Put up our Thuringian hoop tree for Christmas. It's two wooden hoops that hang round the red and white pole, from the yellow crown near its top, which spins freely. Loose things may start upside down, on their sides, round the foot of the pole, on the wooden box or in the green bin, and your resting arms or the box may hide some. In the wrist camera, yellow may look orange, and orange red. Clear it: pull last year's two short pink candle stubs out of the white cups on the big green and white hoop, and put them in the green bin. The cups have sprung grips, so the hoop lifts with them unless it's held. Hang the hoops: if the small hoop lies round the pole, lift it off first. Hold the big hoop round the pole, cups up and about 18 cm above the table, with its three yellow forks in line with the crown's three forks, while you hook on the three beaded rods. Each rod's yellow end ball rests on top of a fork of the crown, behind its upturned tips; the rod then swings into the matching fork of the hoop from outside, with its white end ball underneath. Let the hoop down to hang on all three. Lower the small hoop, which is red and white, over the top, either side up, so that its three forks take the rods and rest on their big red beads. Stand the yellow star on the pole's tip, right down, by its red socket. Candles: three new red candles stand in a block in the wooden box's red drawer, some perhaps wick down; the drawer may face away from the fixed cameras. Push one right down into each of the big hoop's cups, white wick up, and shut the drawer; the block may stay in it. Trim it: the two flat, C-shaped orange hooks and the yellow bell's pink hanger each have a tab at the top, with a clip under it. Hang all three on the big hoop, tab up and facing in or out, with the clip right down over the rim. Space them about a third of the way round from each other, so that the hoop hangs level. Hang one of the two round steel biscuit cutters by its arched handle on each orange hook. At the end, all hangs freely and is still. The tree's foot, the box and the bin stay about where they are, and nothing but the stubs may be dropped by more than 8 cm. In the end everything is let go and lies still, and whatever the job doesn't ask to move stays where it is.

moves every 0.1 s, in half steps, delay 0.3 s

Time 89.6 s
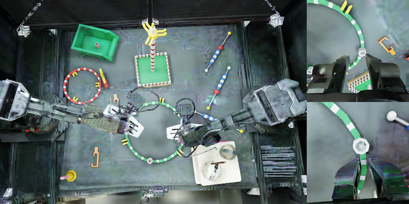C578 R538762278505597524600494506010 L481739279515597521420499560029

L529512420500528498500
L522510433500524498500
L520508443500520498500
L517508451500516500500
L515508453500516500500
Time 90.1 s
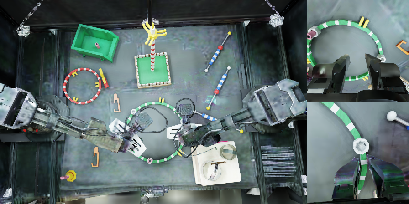C578 R538762278505597524600494506010 L486740265520596518432500574029

L513506457500514498500
L508506464500512498500
L510504471500510498500
L510506473500508500500
L510506475500508500500
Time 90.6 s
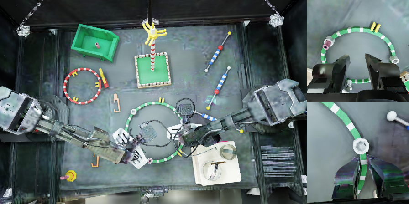C578 R538762278505597524600494506010 L488741258522596516439500579029

L508504474500508500500
L506504474500508500500
L505504478500506500500
L503506484
L503504488
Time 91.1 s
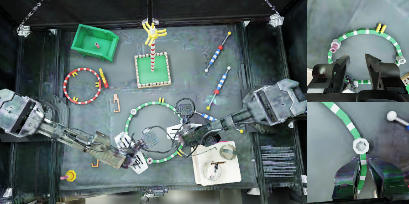C578 R538762278505597524600494506010 L489741254523596515443501582029

L503504490
L501504490
L501504490
L501502492
L502500496
hold
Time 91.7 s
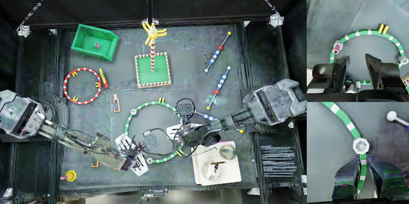C578 R538762278505597524600494506010 L489741253523596515444501583029

hold
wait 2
L521500477
L541502456
L550504443
L537502456
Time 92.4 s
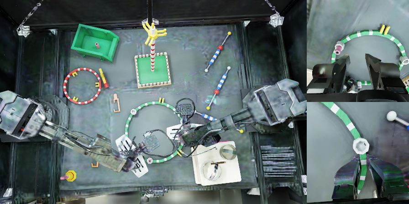C578 R538762278505597524600494506010 L491741251523596514445501583029

L525518478
L518532493
L518538497
L516528501
L512524505
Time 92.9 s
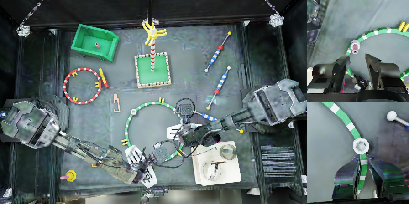C578 R538762278505597524600494506010 L498745243523596515446500584029

L510518507
L509516511
L507516510
L507516514
L505518514
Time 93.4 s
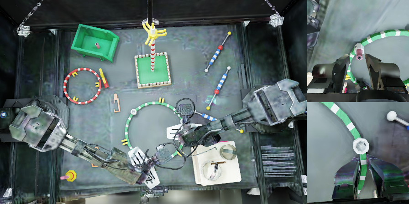C578 R538762278505597524600494506010 L500750242523596514447501585029

L503516514
L501512514
L499508514
L499506514
L497504514502494500500
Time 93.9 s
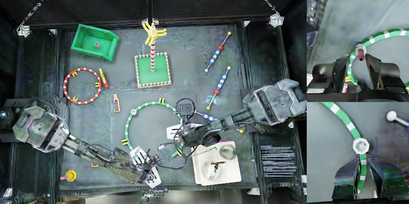C578 R538762278505597524600494506010 L501753242524596514447501585029

L497504512
L497504512
L497504510
L498502508
L500500506
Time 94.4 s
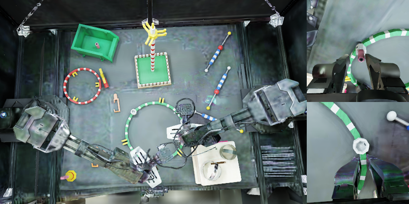C578 R538762278505597524600494506010 L502753242524596514446501584029

hold
hold
hold
L500500500500500500470
L500498500500500500470
